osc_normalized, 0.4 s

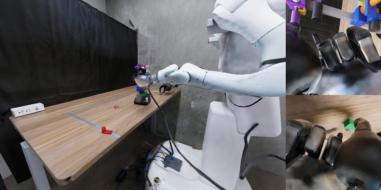R 443 -275 25, 35 36 -86, -73 68 -1, 37, tips -25 -138 245, -23 -187 246, -5 -143 145, 21 -137 143, 37 -147 131. L 453 166 262, 64 -67 37, 61 16 -78, 31, tips -44 146 231, -43 187 229, -20 155 132, 0 156 130, 15 166 116. Camera 20 779 294, 52 -82 -26, -84 -54 0

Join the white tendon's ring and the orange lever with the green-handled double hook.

[0.019, 0.021, -0.068, 0.000, 0.000, 0.000, 0.24, 0.000, 0.000, 0.000, 0.000, 0.000, 0.000, 0.000, 0.000, 0.000, 0.000, 0.000, 0.000, 0.000, 0.000, 0.000, 0.000, 0.000, 0.000, 0.000, 0.000, 0.000, 0.28, 0.000, 0.000, 0.000, 0.000, 0.000, 0.000, 0.000, 0.000, 0.000, 0.000, 0.000, 0.000, 0.000, 0.000, 0.000]
